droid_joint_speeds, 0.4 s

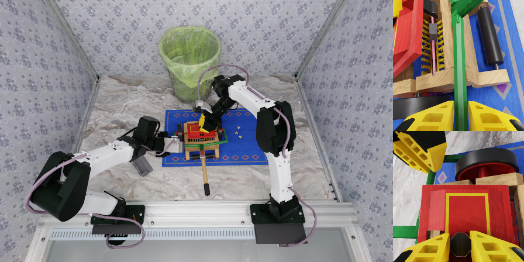R joints 24 128 108 -74 -46 -64, 333 -22 119, -34 63 -70, 93 8 -37, 17. L joints -27 81 35 -4 30 64, 263 81 86, 27 -69 -67, -91 4 -41, 11. Camera -112 -2 853, 50 0 -87, 0 -100 -1

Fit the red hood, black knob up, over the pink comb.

[0.01, 0.00, 0.00, 0.00, 0.02, 0.00, 1.00, 0.00, 0.00, 0.00, 0.00, 0.00, 0.00, 1.00]
